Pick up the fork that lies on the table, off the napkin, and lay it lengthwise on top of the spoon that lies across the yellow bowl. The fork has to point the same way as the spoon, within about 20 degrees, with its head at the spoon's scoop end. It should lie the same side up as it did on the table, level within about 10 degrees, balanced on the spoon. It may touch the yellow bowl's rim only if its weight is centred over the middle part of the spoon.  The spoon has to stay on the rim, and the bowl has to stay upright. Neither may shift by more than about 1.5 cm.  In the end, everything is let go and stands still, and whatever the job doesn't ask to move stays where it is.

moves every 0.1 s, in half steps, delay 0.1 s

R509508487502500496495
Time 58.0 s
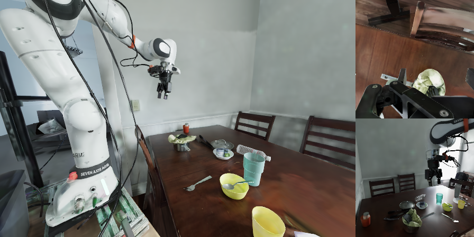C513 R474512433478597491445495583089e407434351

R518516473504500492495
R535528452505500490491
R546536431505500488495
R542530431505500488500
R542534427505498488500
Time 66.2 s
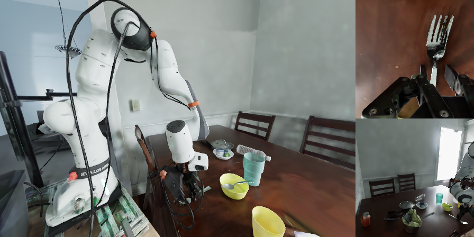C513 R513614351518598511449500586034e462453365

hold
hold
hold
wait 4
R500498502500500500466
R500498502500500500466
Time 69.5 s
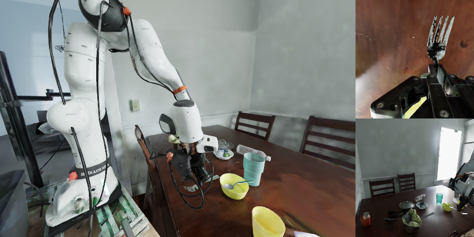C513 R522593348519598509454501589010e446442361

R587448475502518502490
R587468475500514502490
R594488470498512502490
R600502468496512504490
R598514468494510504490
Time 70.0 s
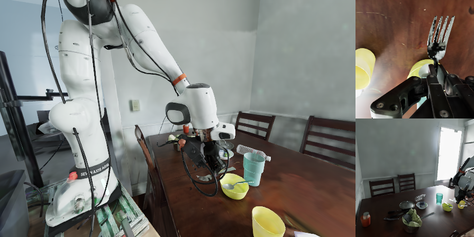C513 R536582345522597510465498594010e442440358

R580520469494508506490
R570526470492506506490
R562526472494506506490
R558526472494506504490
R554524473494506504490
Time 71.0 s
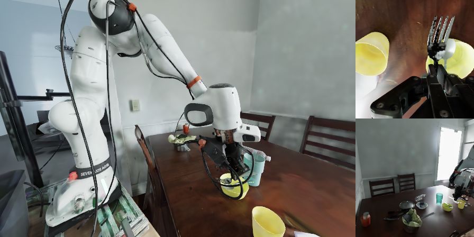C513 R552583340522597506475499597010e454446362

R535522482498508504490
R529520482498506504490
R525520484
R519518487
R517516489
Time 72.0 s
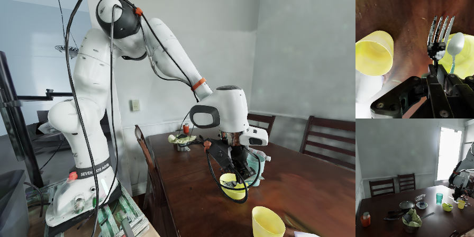C513 R556585338521598505480499598010e458449363

R502504502
R500498504
R498496504
R496494502
R496496502
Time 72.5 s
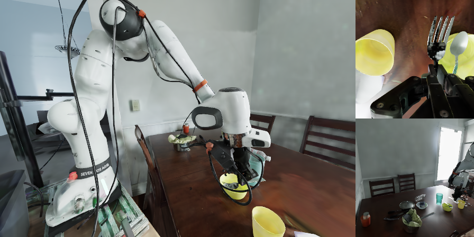C513 R557587338520598504480500598010e459450363

R496496502
R496496502
R496494502
R496494502
R496496500
R496496500
R494498500
R494500500
R494500500
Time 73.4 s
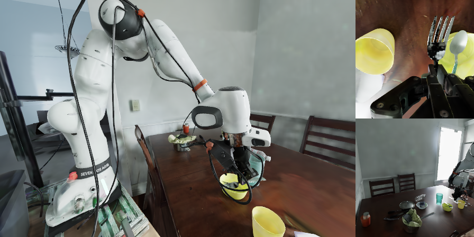C513 R557586338520598504480500598010e459450363

hold
hold
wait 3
R502506506
R505510514
R507520524
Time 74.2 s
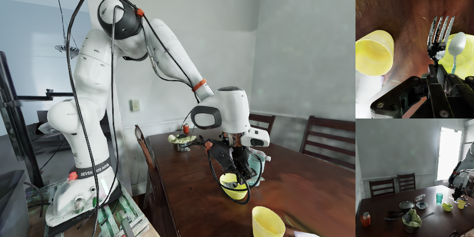C513 R556586338520598505480499598010e459449363

R510528531
R512538537498500498490
R516548541
R518542527
R519544523
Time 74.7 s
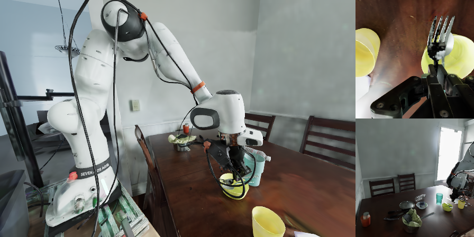C513 R556589346519598506477498597010e459450364

R521542519
R525542521
R525534515
R527532512498502496490
R527530508
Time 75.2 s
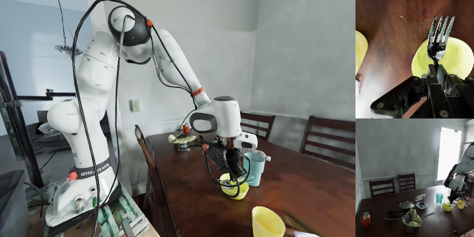C513 R556594350519598506477499597010e462453366

R527530508
R527530508
R524528507
R524528505
R524528505
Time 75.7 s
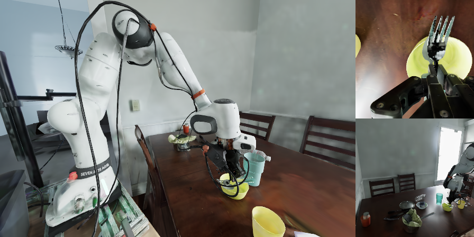C513 R557596353518598506476498597010e464454367

R522526503
R522522501
R522520497
R522518497
R522516495
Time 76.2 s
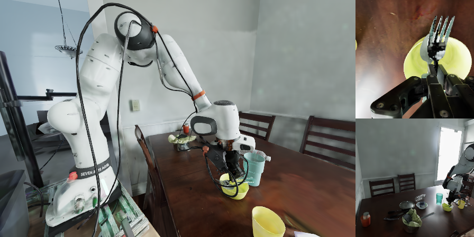C513 R557598354518598506476498597010e465455367

R520516495
R518516497
R512512499
R508508500
hold
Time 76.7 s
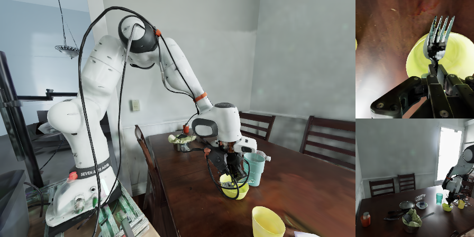C513 R559600353520598505479499598010e467457368

hold
R498494500
R496494498
R496494498
R496494498
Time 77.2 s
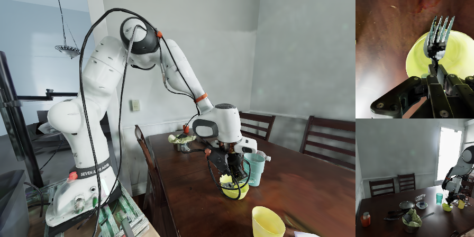C513 R560600353520598505478500597010e467458369

R496494498
R496494498
R496496500
R494496500
R494496502
R494496500
R494498500
R494500500
R494500500
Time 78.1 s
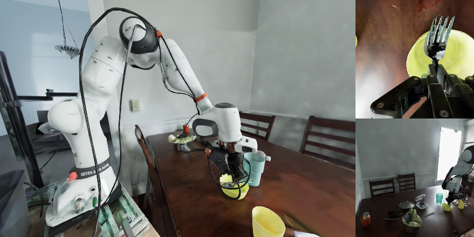C513 R560600353521598505478500598010e467457369

R496500500
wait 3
R500504500
R500506500
R500508500
R500510502
R500512502
R502514502
R502512502
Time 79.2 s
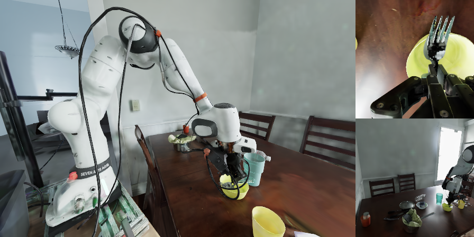C513 R559600353520598505478500597010e467457369

R504512502
R506512502
R506510502
R506510502
R506510502
R506510502
R508508500
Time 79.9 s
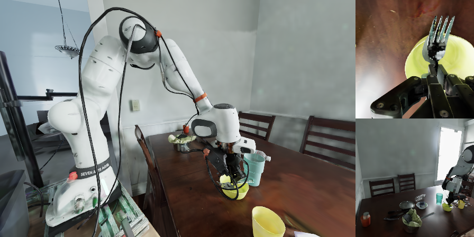C513 R558601354520598505478500597010e467457369

R510504497
R510502495
R508500496
R504500498
hold
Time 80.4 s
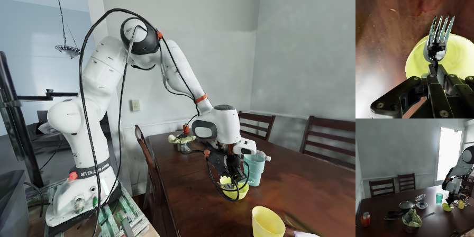C513 R559602353520598505478500598010e468458368

hold
hold
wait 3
R500500500500500500516
R500500500500500500516
R500500500500500500516
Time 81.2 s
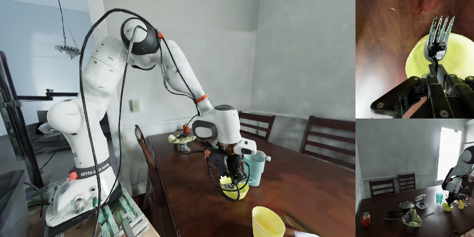C513 R560602353520598505478500597015e468458368

R500500500500500500507
hold
hold
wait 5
R500490500500500500514
R500480500500500500514
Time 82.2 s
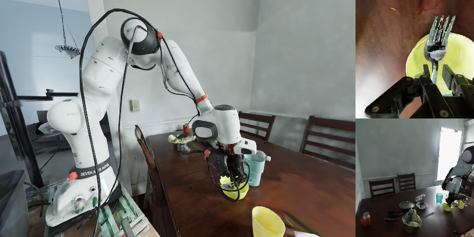C513 R560602353520598505478500597028e467458368

R498454500500500500531
R496432500500500502522
R492402500500500502540
R484382505500500504532
R474382506502502506531
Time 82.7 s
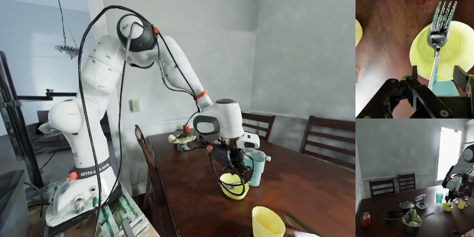C513 R563594352523597504477502597062e464455368

R466390506502502508521
R462426506502504508512
R460458504502504508500
R462484502501504510500
R464498502501504510500
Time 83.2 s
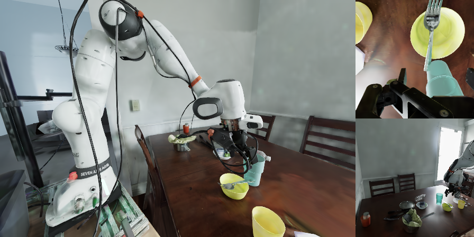C513 R564578353524597505476501597088e455448367

R468500500499504510500
R472498502498504508500
R476494501500502506500
R484492503
R490492501
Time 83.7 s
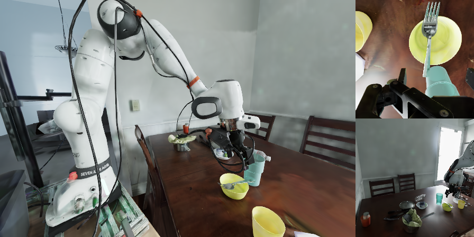C513 R560579353521598504477501597088e454447367

R496494498
hold
hold
R502504502
R504504502
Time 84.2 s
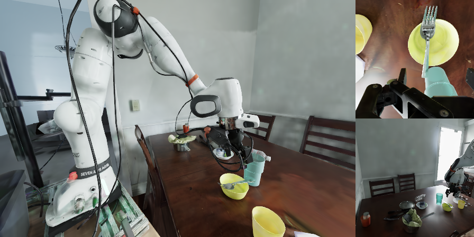C513 R559577353520598505477500597088e453446366

R504504502
R504504500
R504504500
R504504500
R504504500
R504504500
R504504500
R504504500
R504502500
R504502500
R506500500
R506498500
R506498500
R504498500
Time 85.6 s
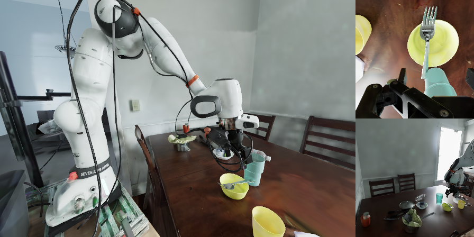C513 R559578353520598505477500597088e453446366

R504500498
hold
hold
hold
hold
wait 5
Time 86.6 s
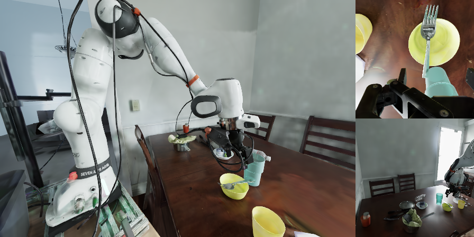C513 R560578353520598505477500597088e453447366

hold
hold
hold
hold
hold
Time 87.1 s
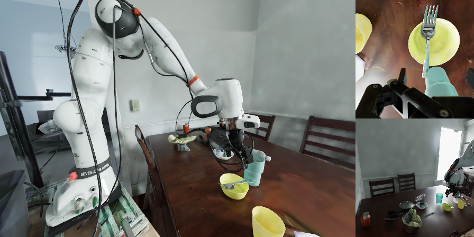C513 R560578353520598505477500597088e453447366

done
